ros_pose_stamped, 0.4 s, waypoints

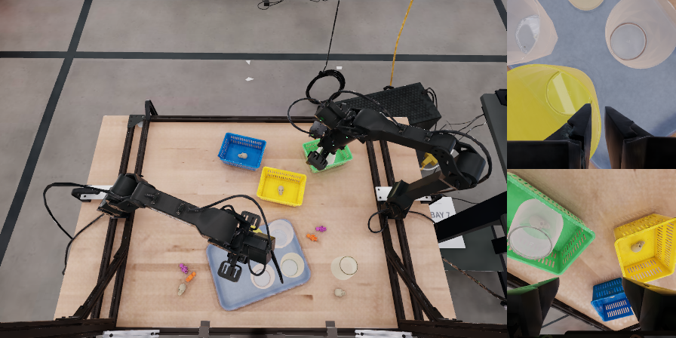R 159 -189 134, 9 38 -92, -84 53 14, 79. L -156 31 142, -2 -21 -98, -93 36 -6, 5. Camera -302 16 1030, 41 0 -91, 0 -100 1
right_pose: {position: {x: 0.1589, y: -0.1890, z: 0.1337}, orientation: {x: -0.460, y: 0.865, z: 0.152, w: 0.130}}
right_gripper: {position: 0.0788}
left_pose: {position: {x: -0.1557, y: 0.0312, z: 0.1416}, orientation: {x: 0.561, y: -0.821, z: 0.083, w: 0.068}}
left_gripper: {position: 0.0046}

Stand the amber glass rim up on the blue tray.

right_pose: {position: {x: 0.1749, y: -0.1966, z: 0.1274}, orientation: {x: -0.439, y: 0.888, z: 0.104, w: 0.089}}
right_gripper: {position: 0.0794}
left_pose: {position: {x: -0.1561, y: 0.0292, z: 0.1223}, orientation: {x: 0.558, y: -0.824, z: 0.078, w: 0.060}}
left_gripper: {position: 0.0000}
